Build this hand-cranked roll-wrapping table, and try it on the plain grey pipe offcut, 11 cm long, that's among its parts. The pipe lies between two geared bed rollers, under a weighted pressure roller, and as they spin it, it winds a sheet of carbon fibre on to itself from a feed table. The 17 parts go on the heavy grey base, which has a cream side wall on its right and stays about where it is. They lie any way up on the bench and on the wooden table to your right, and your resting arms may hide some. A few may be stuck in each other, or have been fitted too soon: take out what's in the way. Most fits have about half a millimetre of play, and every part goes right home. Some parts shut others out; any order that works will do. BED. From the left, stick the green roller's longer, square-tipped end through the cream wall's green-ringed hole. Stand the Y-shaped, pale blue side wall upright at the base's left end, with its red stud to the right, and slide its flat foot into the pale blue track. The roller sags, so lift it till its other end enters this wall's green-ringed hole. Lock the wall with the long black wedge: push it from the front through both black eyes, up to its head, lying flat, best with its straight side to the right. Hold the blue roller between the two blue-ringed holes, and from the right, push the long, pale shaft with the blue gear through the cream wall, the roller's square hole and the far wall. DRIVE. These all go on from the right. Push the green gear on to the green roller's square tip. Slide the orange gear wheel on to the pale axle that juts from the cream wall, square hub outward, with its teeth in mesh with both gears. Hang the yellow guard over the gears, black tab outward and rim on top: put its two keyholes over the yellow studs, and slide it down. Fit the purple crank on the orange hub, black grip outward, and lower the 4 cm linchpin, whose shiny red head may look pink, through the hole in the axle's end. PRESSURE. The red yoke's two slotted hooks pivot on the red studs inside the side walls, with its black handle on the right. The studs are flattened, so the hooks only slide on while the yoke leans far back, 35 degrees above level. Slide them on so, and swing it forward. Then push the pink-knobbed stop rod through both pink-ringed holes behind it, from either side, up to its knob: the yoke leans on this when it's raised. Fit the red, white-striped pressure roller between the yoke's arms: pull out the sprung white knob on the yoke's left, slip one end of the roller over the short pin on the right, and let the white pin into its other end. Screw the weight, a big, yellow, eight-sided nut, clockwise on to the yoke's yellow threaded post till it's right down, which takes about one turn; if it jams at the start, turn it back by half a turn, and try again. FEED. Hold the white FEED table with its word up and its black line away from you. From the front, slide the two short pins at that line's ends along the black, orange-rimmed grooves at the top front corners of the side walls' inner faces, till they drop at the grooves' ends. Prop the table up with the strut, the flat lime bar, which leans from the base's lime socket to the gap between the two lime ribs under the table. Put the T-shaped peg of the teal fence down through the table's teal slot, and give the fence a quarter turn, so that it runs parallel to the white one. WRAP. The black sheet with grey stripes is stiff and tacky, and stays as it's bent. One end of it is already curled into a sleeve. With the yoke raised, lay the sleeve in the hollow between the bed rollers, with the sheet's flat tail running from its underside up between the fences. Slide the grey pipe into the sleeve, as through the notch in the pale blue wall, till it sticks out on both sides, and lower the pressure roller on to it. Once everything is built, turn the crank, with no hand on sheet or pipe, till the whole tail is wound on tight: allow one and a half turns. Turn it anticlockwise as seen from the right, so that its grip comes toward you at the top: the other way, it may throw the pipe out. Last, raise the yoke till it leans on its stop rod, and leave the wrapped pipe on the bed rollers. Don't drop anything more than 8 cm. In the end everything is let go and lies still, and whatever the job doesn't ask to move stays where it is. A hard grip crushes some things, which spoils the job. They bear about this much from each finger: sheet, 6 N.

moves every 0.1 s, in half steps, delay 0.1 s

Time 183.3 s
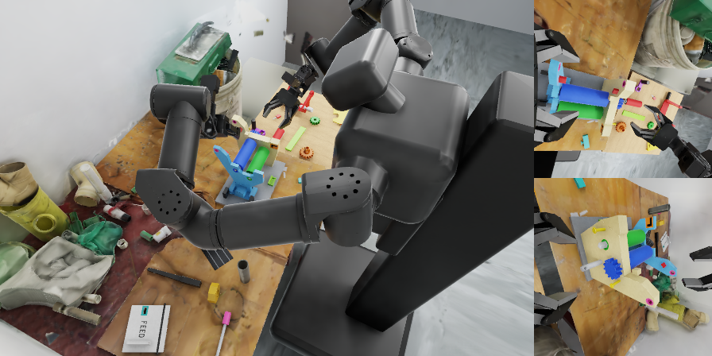C554 R509721469439558446429489569070e594626495 L471691422520587546598483490070e466641325

R511496523499518494500 L491516457496480496500e499506458
R507498525499516494500 L489522459494482497500e497490458
R512508535501522488500 L482530444488474501500
R512506531501520490500 L486532445490476499500
R508504531501518492500 L490530447492478497500
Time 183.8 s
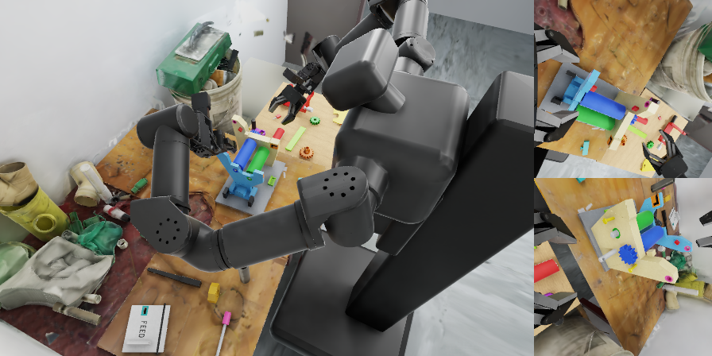C554 R513723476436564458442495581070e607626493 L469697409512590543598481512070e467644313

R510510539501522488500 L489530439490476497500e504488445
R510508533501520490500 L490528445490478497500e503482451
R511506529501520492500 L487524441490478499500
R516508532501522490500 L489524435490476497500
R511506529499518492500 L489522441490478497500
